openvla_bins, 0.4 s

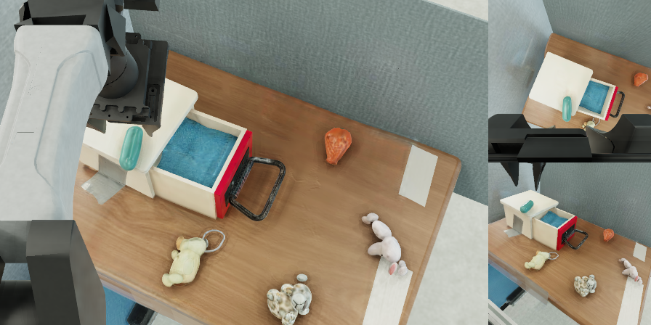R -145 -42 763, 3 14 99, 100 8 -4, 56. Camera 846, 0 -47 -88

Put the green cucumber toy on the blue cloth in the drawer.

128 128 129 128 128 129 194
